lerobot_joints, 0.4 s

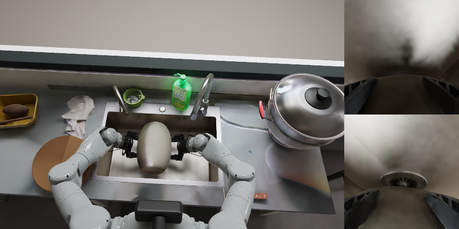R joints -34 -64 -8 -53 -140 7 -38, 457 -10 -137, 8 70 -71, -100 5 -6, 79. L joints 37 -47 -5 -59 155 2 48, 454 159 -135, 10 -57 -81, 99 8 6, 79. Camera -3 -29 1193, 46 1 -89, 5 -100 1
{"right_j1.pos": -34.2, "right_j2.pos": -64.2, "right_j3.pos": -7.7, "right_j4.pos": -52.9, "right_j5.pos": -140.3, "right_j6.pos": 6.7, "right_j7.pos": -38.5, "right_grip.pos": 100, "left_j1.pos": 36.9, "left_j2.pos": -47.4, "left_j3.pos": -5.0, "left_j4.pos": -59.1, "left_j5.pos": 154.7, "left_j6.pos": 1.7, "left_j7.pos": 48.0, "left_grip.pos": 100}

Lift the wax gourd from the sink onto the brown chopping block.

{"right_j1.pos": -33.4, "right_j2.pos": -62.8, "right_j3.pos": -6.3, "right_j4.pos": -57.4, "right_j5.pos": -138.9, "right_j6.pos": 7.1, "right_j7.pos": -38.1, "right_grip.pos": 100, "left_j1.pos": 36.7, "left_j2.pos": -46.0, "left_j3.pos": -6.5, "left_j4.pos": -63.5, "left_j5.pos": 152.8, "left_j6.pos": 2.3, "left_j7.pos": 47.9, "left_grip.pos": 100}
